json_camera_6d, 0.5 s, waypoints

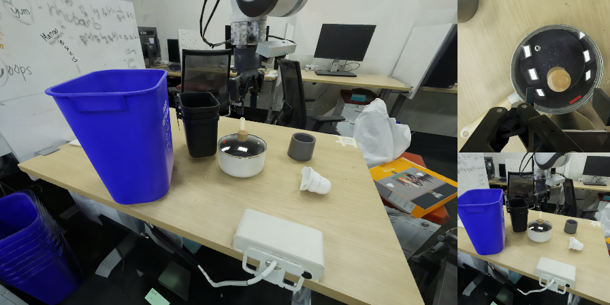R 56 -134 568, 3 85 53, -65 42 -64, 66. Camera 397, 2 -85 -53
{"arm": {"position": [0.056, -0.134, 0.568], "rotation": [0.761, 0.319, -0.565, -0.648, 0.418, -0.636], "gripper": 0.066}}

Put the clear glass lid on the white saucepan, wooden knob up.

{"arm": {"position": [0.057, -0.128, 0.564], "rotation": [0.760, 0.304, -0.574, -0.649, 0.386, -0.656], "gripper": 0.066}}
